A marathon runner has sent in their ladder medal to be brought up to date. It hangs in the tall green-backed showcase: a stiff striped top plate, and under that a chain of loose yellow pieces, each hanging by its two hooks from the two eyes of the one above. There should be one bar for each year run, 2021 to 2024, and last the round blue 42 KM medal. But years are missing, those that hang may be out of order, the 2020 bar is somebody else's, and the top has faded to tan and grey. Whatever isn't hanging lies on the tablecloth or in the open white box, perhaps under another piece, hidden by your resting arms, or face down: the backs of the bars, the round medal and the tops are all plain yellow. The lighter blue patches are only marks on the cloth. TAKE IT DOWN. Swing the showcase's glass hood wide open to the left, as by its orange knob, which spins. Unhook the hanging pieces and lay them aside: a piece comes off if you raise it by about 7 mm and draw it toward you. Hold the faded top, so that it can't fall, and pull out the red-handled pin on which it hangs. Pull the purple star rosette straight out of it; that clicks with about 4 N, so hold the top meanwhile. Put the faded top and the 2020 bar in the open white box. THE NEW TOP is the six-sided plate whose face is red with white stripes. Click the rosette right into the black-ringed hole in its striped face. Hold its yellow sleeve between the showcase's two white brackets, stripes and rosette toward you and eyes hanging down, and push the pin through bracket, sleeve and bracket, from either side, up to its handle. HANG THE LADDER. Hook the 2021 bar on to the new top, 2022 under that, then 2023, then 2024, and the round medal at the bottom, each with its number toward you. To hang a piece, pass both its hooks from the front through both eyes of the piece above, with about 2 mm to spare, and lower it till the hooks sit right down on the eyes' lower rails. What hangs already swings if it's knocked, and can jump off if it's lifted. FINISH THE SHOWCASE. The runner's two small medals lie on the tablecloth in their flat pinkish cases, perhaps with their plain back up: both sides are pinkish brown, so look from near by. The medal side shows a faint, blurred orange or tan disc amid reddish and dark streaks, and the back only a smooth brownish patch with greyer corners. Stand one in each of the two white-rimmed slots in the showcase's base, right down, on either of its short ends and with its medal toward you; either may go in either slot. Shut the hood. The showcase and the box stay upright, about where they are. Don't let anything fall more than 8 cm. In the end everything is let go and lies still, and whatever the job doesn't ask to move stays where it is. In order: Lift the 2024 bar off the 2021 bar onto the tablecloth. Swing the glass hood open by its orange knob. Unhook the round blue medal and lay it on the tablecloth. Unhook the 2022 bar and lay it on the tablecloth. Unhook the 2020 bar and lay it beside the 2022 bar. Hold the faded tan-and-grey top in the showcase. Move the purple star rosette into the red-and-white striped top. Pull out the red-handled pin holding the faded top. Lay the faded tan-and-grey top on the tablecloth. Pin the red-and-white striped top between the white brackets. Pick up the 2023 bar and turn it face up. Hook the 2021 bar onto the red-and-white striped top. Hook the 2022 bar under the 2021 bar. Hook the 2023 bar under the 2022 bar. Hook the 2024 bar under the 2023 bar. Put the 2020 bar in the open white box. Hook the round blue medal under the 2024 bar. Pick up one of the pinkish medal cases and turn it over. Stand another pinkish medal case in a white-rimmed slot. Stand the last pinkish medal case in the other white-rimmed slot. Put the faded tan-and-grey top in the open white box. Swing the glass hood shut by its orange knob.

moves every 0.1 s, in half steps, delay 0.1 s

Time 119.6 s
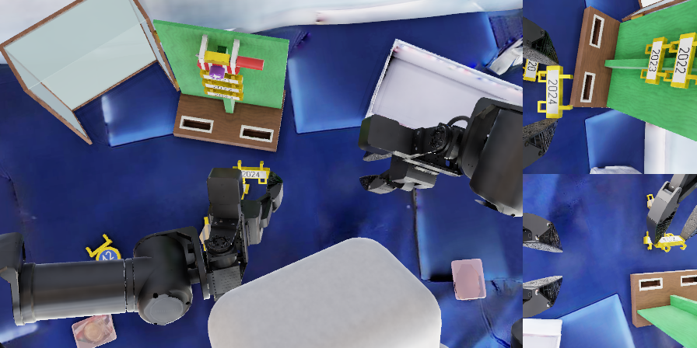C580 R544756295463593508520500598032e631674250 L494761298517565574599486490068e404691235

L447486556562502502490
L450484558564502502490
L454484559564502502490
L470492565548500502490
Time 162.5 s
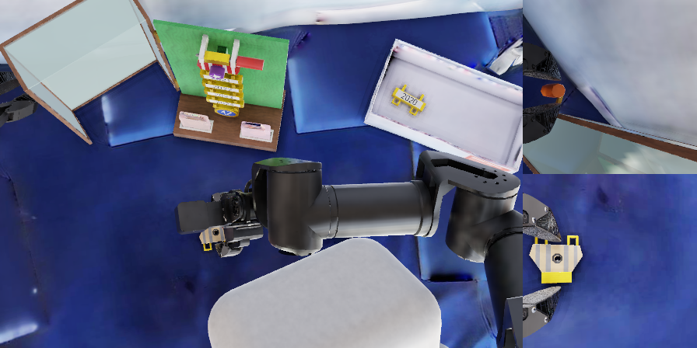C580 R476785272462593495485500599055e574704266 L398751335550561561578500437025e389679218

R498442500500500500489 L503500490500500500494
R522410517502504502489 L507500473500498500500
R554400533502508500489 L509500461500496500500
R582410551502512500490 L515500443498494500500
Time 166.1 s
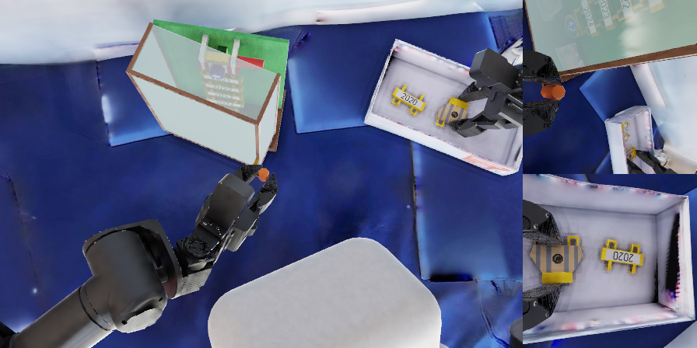C580 R596784330466593515539500592050e631677249 L503751295544562565582500443018e407705205

L541498543
L530498536500502500500e539522527
L524498531
L516498520
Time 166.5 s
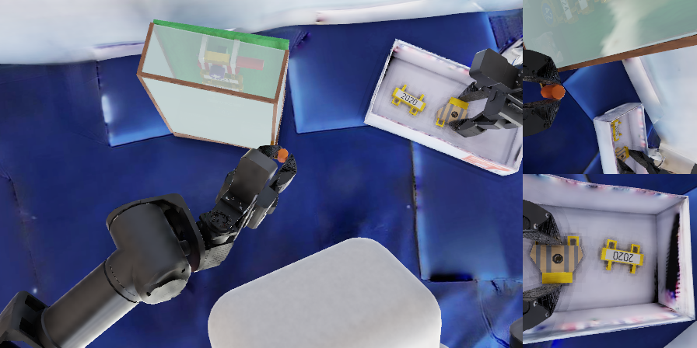C580 R596784330466593515539500592050e631677249 L510751303545562564581500442018e416710213

L510498513
L505498507
L501498504
hold
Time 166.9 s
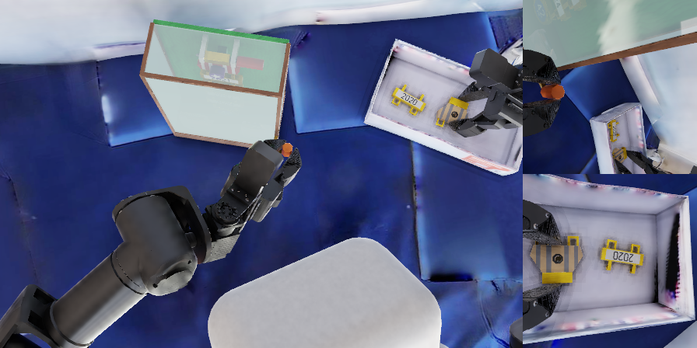C580 R596784330466593515539500592050e631677249 L512751305546562564581500442018e418711215

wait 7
R500500500500500500514 L502498502500500498514
R500500500500500500510 L502498502500500498513
R500500500500500500507 L500500500500500500511
L500502500500500500505
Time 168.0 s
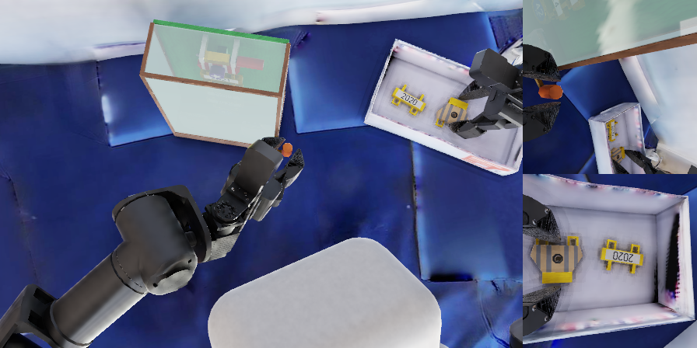C580 R596784330466593515539500592058e631677249 L512751306546562564581500442028e418711215

hold
hold
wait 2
R500470500 L488484484
R500438500 L478466469502502500500
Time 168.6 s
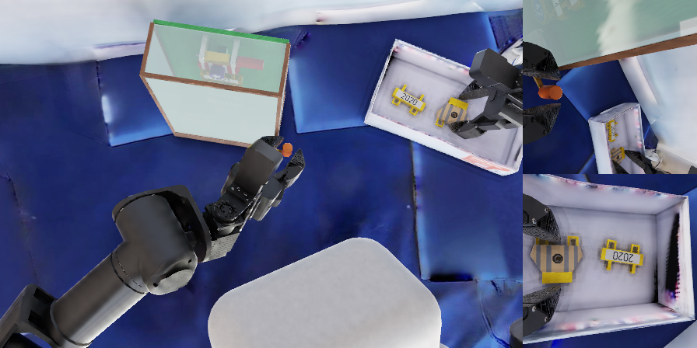C580 R596783329466593515539500592058e631675248 L512750305546562564581499442031e417710214

R501396504 L450448449504498501500
R499372504 L430442431504496501500
R499388506 L401470435508486497500
R497416506 L382500447515476494500
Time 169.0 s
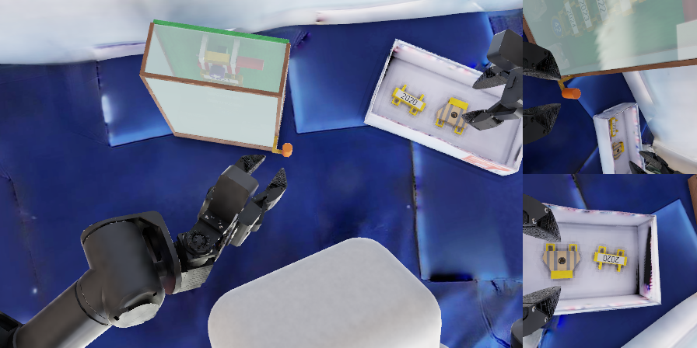C580 R596763330466593515539500592058e636666246 L501740295545559567583500444031e407703204

R498460500 L375526436511476495500e420380371
R500486502 L382528433509478495500e436374403
L406522448506484497500
L429524457502490498500
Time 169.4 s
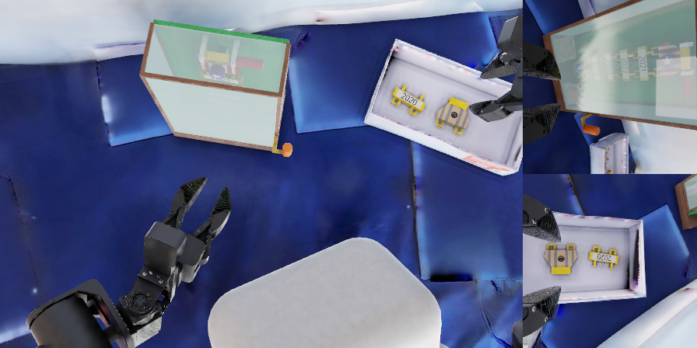C580 R596755330465593515539499592058e638661245 L478740286536548580591500459031e392683183

L462514479502494500500
L487512490e499492494
hold
hold
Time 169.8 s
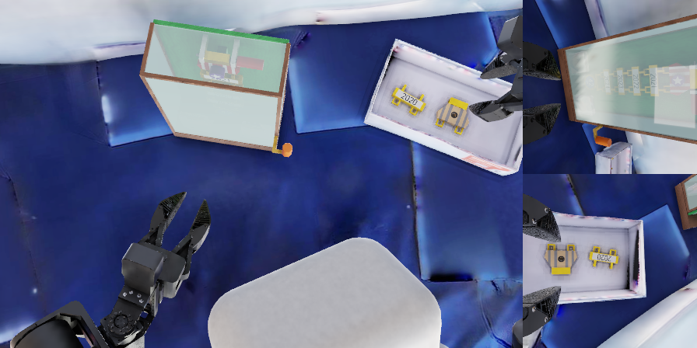C580 R596755330465593515539499592058e638661245 L471743282533547582593500463031e388674181

hold
hold
hold
hold
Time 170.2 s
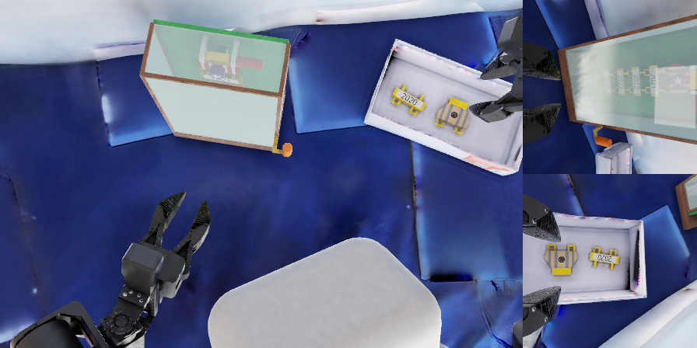C580 R596755330465593515539499592058e638661245 L471743282533547582593500463031e388675181

hold
hold
hold
hold
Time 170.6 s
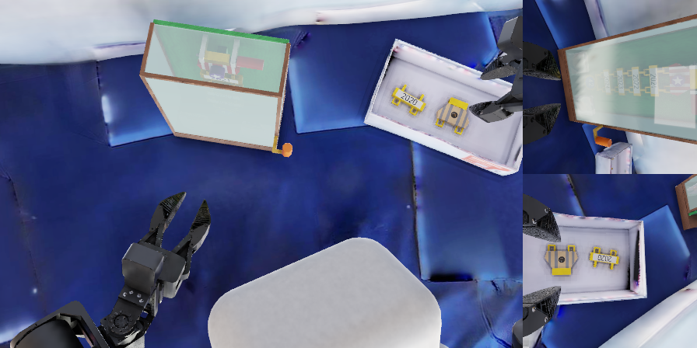C580 R596755330466593515539500592058e638661245 L471743282533547582593500463031e388675180

hold
hold
hold
hold
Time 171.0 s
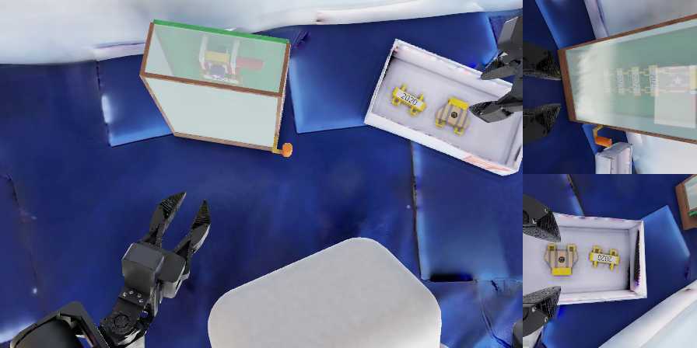C580 R596755330466593515539500592058e638661245 L471743282533547582593500463031e388675180

done
